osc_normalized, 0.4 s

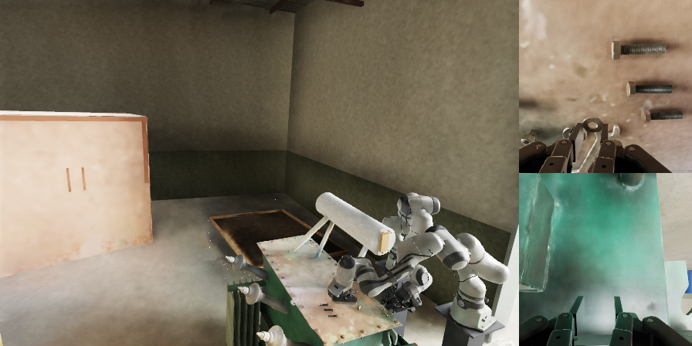R 385 61 -60, 93 9 -35, -10 100 0, 35. L 667 19 35, -16 -34 -93, 90 -43 0, 24. Camera 1491 1113 1097, -31 -92 -26, -95 32 0

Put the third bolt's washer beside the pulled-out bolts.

[0.000, 0.000, 0.000, 0.000, 0.000, 0.000, 0.19, -0.007, 0.001, -0.079, 0.000, 0.000, 0.000, 1.00]
